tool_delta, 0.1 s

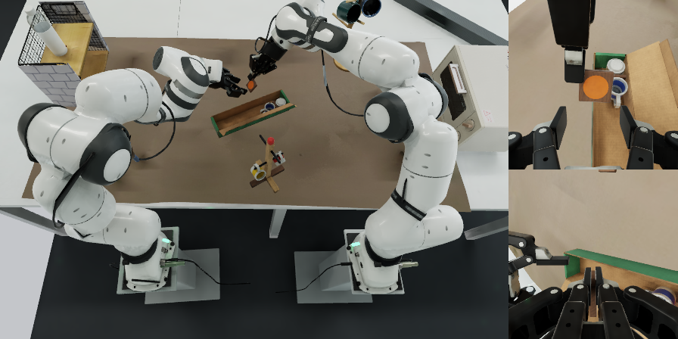R -9 924 786, -60 76 -26, 69 65 31, 7. L -49 925 743, 66 70 27, 43 -7 -90, 58. Camera 1079, 0 92 40, 100 0 0

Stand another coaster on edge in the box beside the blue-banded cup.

R499500496501499500493 L491519467488493477493
